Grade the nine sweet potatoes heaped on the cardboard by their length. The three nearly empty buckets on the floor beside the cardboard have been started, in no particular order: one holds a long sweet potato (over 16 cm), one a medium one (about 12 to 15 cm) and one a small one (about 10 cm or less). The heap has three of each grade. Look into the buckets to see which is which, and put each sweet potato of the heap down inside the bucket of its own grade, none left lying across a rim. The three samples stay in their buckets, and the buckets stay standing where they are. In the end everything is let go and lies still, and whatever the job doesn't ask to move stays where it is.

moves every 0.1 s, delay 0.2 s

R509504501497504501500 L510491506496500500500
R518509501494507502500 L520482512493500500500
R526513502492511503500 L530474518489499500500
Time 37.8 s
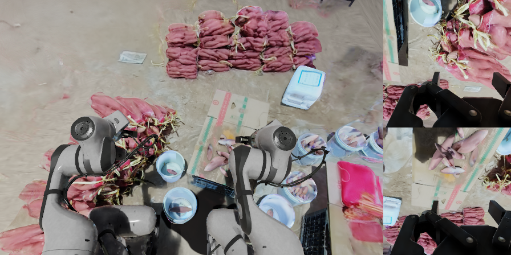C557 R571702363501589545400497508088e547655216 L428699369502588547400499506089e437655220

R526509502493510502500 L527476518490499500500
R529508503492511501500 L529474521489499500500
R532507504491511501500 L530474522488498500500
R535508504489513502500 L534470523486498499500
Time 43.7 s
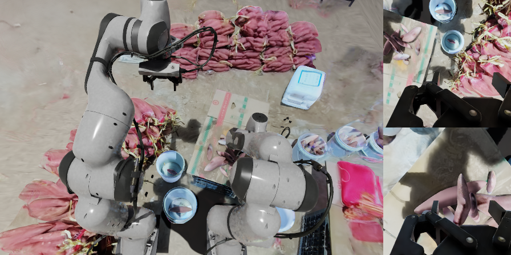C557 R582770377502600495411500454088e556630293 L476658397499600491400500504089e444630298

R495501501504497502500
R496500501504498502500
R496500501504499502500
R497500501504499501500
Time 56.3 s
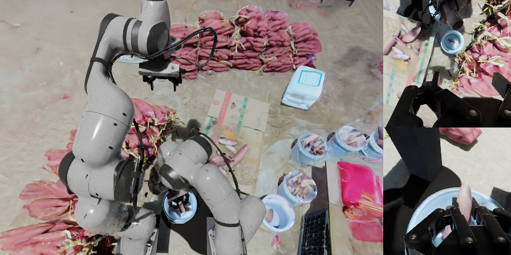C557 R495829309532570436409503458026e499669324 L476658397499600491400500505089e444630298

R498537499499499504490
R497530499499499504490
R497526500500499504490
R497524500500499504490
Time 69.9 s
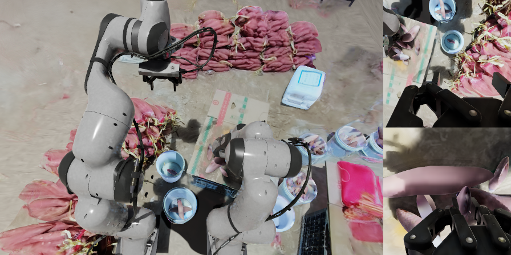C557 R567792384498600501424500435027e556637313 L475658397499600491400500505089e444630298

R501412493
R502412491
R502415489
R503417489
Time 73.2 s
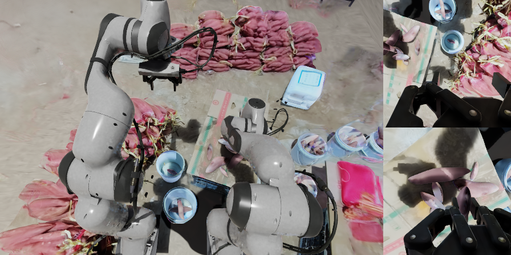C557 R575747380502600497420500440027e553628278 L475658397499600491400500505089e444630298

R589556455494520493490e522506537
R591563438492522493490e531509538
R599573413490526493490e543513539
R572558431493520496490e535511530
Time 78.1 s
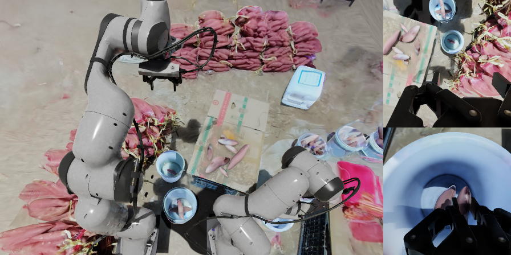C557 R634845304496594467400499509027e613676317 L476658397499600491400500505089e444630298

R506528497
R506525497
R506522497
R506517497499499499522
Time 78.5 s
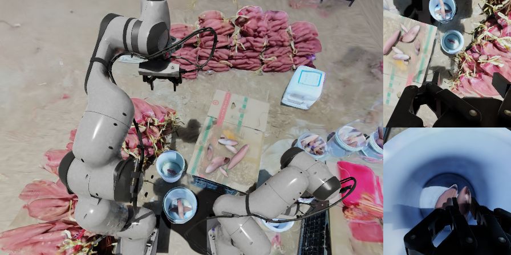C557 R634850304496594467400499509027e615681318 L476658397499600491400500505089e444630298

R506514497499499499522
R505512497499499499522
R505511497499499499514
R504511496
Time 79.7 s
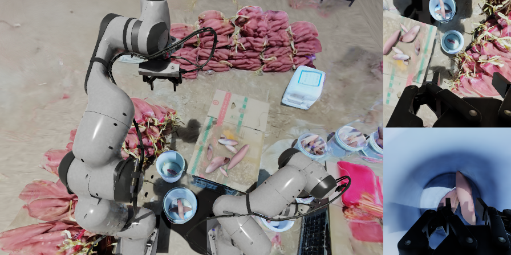C557 R635856303497594466400500507049e616687321 L476658397499600491400500505089e444630298

R499489499
R499477500
R498465500
R497444500
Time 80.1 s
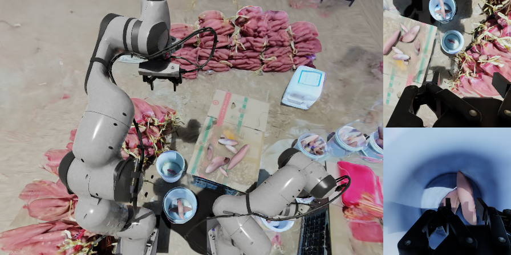C557 R636855303498594466400500507049e615686321 L476658397499600491400500505089e444630298

R495427498
R493415496507500501539
R491430494507499502539
R489428492514499502537
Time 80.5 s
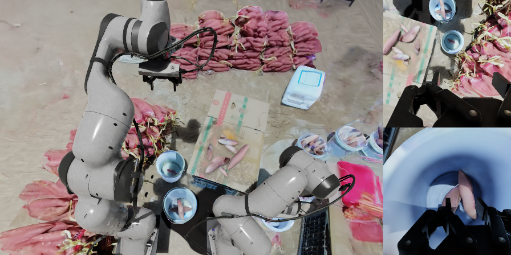C557 R638843306500595468400503508052e613675317 L476658397499600491400500505089e444630298

R487427493515499502527
R487422495516499502517
R488415496511498502507
R490410496507498501500
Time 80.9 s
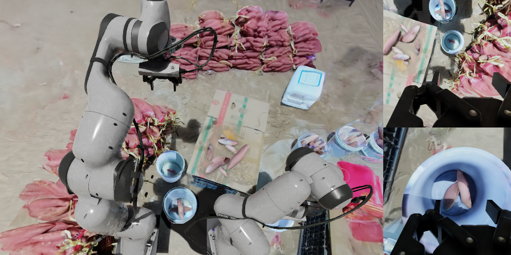C557 R638826305499598480400501510089e607658304 L476658397499600491400500505089e444630298

R489430493502498501500
R487431491499497501500
R484431490498497502500
R485446491498497503500
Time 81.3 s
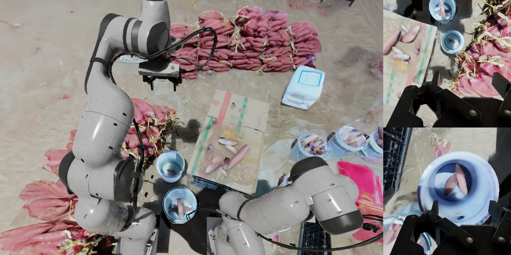C557 R639806306501599488401502510088e595642289 L476658397499600491400500505089e444630298

R487461489498497502500
R487477487498497502500
R486489487498498502500
R488494488498498503500
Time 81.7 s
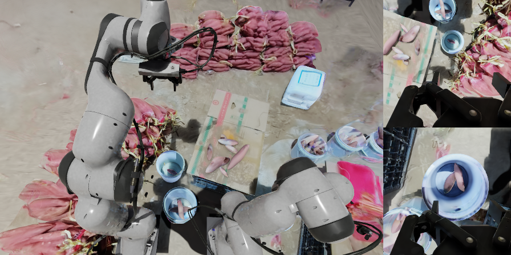C557 R639794307501599487400502509088e584635285 L476658397499600491400500505089e444630298

R490495490498498503500
R493495492
R496494495
R498496498
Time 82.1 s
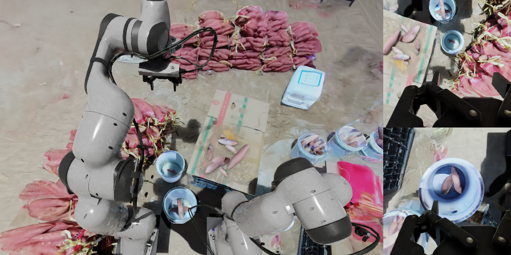C557 R636794305499599486400500509088e581634284 L476658397499600491400500505089e444630298

R499497500
hold
hold
R501502501
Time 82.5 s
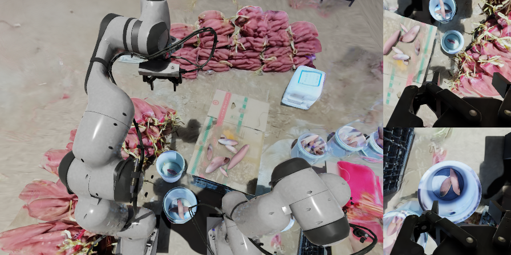C557 R636792304498599486400500507088e579633284 L476658397499600491400500505089e444630298

R501502500
R501502500
R501502500
R501502500
R501502500
R501502500
R501502500
R501502501
R501502501
R501502501
R502501501
R502500501
R503500501
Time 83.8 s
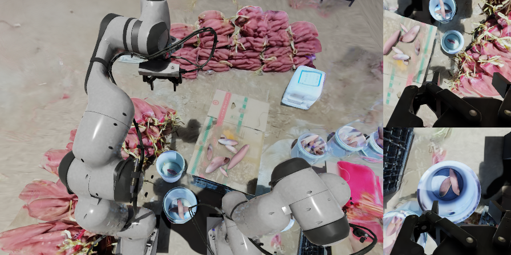C557 R635793304498599485400499508088e579633284 L476658397499600491400500505089e444630298

R502500501
R502500501
hold
hold
hold
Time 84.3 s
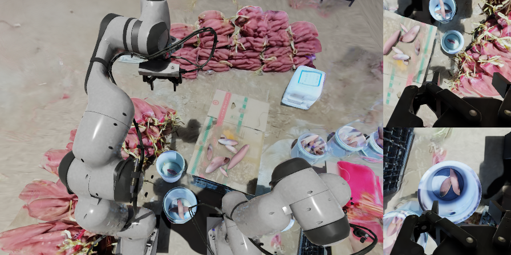C557 R636793304498599486400499508088e579633284 L476658397499600491400500505089e444630298

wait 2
R500500501e499500500
R500500503500501499500e499500501
R499500505e499500501
R499499509500502498500e499500502
R499499513500503497500e499500503
R499499517500503495500e498500505
R499499521500504494500e498500506
R498498523500504494500e498500507
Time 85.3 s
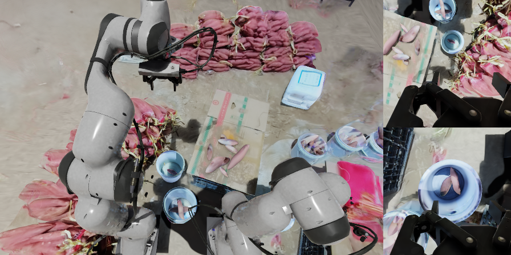C557 R636793305499599486400500509088e579633284 L476658397499600491400500505089e444630298

R497498525500505494500e498500507
R497498526500505493500e498500507
R496498528500506493500e498500508
R495498531501507492500e497500509
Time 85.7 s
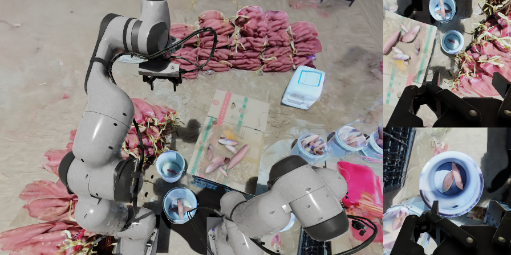C557 R635792312504599485401506513088e579633286 L476658397499600491400500505089e444630298

R493498533502507492500e497500510
R492498535502507491500e497501510
R490498536503507491500e496501510
R488498537504508491500e496501510
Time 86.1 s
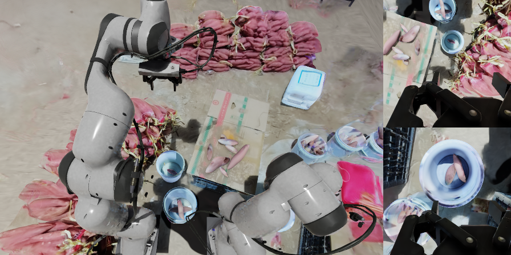C557 R633791322510598485403513519088e578634289 L476658397499600491400500505089e444630298

R486498538505508492500e496501510
R484498539506508492500e495501510
R482497540507508492500e495501511
R480497540507508492500e494501511
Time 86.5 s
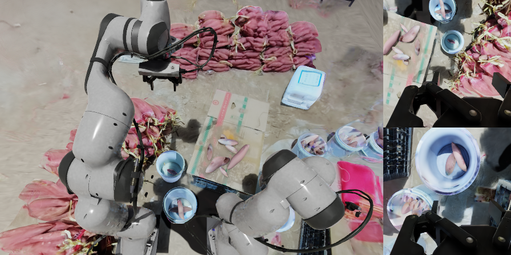C557 R630791331517598488405519525088e576634292 L476658397499600491400500505089e444630298

R477497540508508493500e494501511
R475498539509508493500e493501511
R473498539510508494500e493501511
R471498538510508495500e493501511
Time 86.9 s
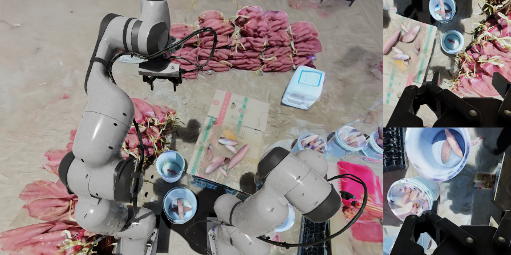C557 R623790343523597493409525533088e574634295 L476658397499600491400500505089e444630298

R469498537511508496500e493501510
R468498535511508496500e492501510
R467498533512508497500e492501510
R465498531512508498500e491501510
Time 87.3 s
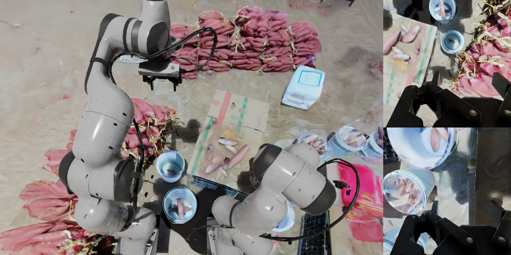C557 R615789354528596500413526542088e572634298 L476658397499600491400500505089e444630298

R464498530512507499500e491501509
R464498528511507500500e491501509
R464499526511507501500e492501508
R464499524511506502500e492501508
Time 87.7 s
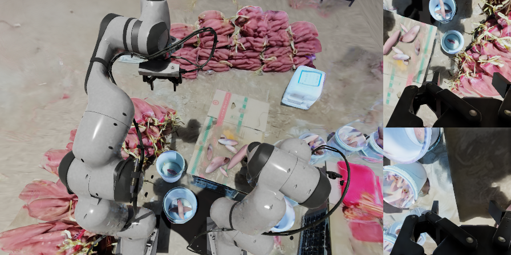C557 R603789364531595509417522552088e569634301 L476658397499600491400500505089e444630298

R464499521510506502500e492501507
R465499519510506503500e492501507
R466499517509505503500e492501506
R467499516509505504500e492501506
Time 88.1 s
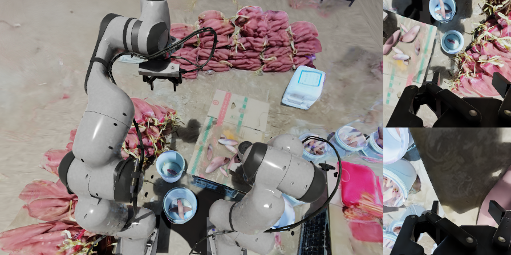C557 R594788369531594515420517558088e567634303 L476658397499600491400500505089e444630298

R469499513508504504500e492501505
R471499512508504504500e493501505
R473500510507504504500e494501504
R475500508506503504500e494501504
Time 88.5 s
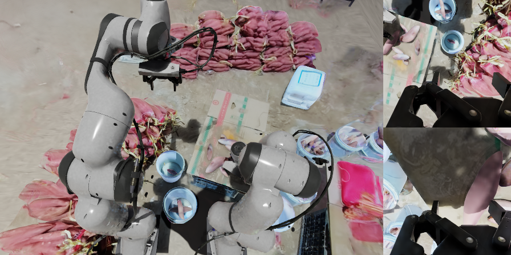C557 R584788374529593521422510562088e564634304 L476658397499600491400500505089e444630298

R477500507505503504500e495501504
R480500506505502504500e495501503
R483499505504502503500e496500502
R487499504503501503500e497500502
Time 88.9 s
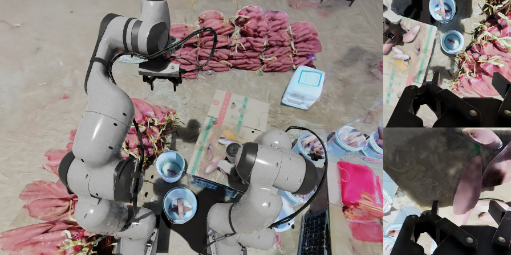C557 R577788376527593526424504565088e562634305 L476658397499600491400500505089e444630298

R491499503503501502500e499500501
R494499502e499500501
R495500502
R495500502
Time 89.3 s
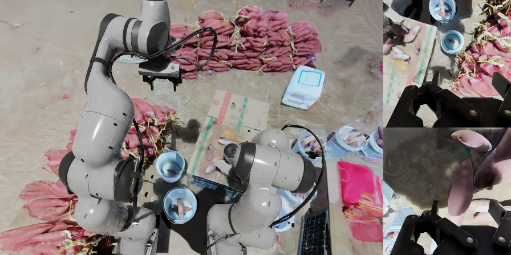C557 R575788377527592527425502566088e561634306 L476658397499600491400500505089e444630298

R496500502
R496500502
R497500501
R497500501
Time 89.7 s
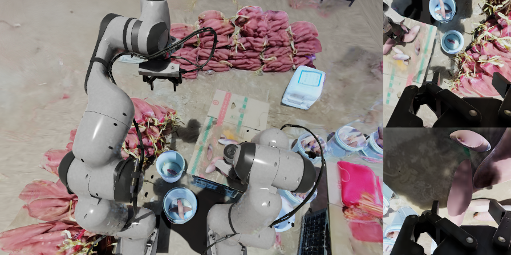C557 R574788377527592528425501567088e561634306 L476658397499600491400500505089e444630298

hold
hold
hold
hold
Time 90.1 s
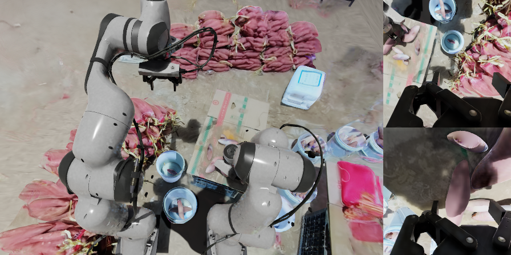C557 R573788377526592529425500566088e561634306 L476658397499600491400500505089e444630298

hold
R505513505499501501500
R509526510498502502500
R509527510497503502500
R508529510497502502500
R506526508
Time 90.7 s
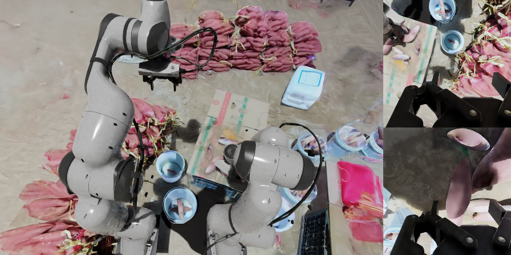C557 R575791378526593528426500568088e563636310 L476658397499600491400500505089e444630298

R506523508
R506521507
R507521507
R507521507
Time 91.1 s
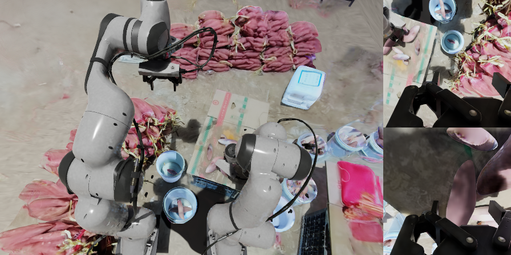C557 R576798380525593526426501568088e565640317 L476658397499600491400500505089e444630298

R506517506
R505512506
R503507505501501500460
R502502504501501500460
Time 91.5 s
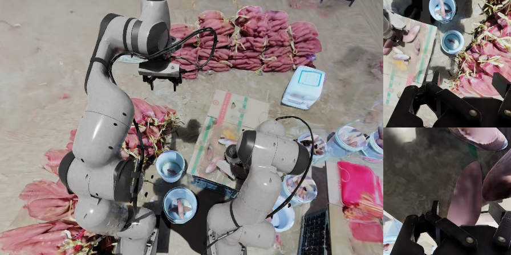C557 R578804381524594525426501568088e567644322 L476658397499600491400500505089e444630298

R502500503501501499460
R502499502501501499460
R502499502501501499460
R502499501501501499460
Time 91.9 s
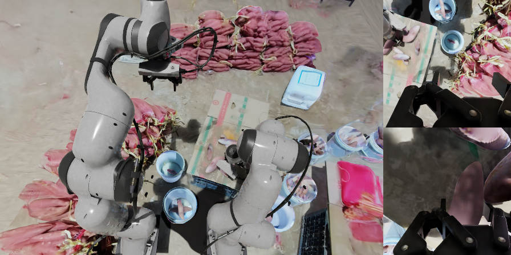C557 R578804382524594526427500568054e568646324 L476658397499600491400500505089e444630298

R502499501501500499460
R502499501500500499460
R501499501500500499460
hold
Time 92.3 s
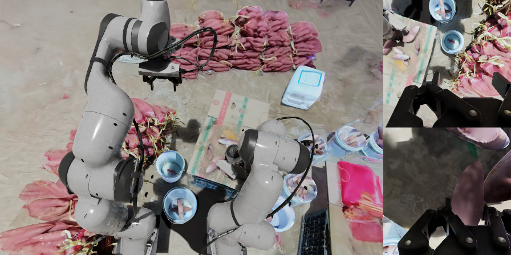C557 R578804382524594526427500568049e569646323 L476658397499600491400500505089e444630298

hold
hold
hold
R500493500
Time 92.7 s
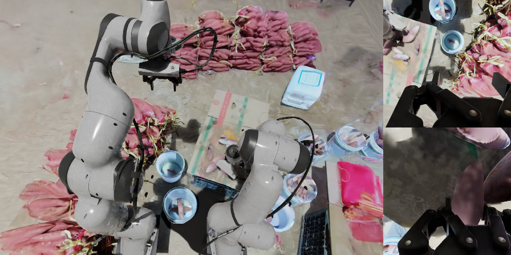C557 R578805382524593526427500568049e569646323 L476658397499600491400500505089e444630298

R500486500
R500473500
R500459500
R500451498
R498447495
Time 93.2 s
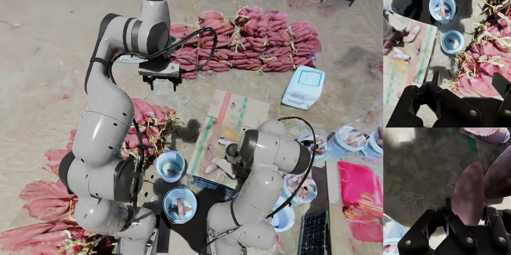C557 R579802383525594524428501569049e568644321 L476658397499600491400500505089e444630298

R496458493
R496470492
R495482492
R495489494
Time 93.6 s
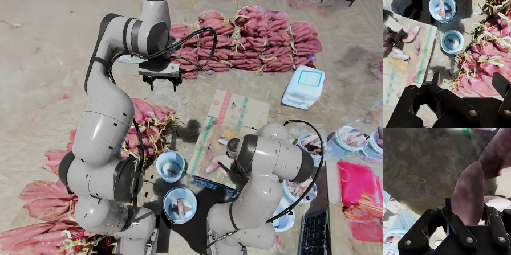C557 R580793384526593525428502569049e565639314 L476658397499600491400500505089e444630298

R495492496
R495492498
R497492499
R498493499
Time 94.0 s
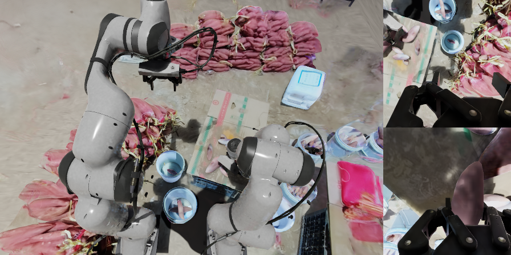C557 R579791383526593525428502569049e564637311 L476658397499600491400500505089e444630298

R499495499
R500498499
hold
hold
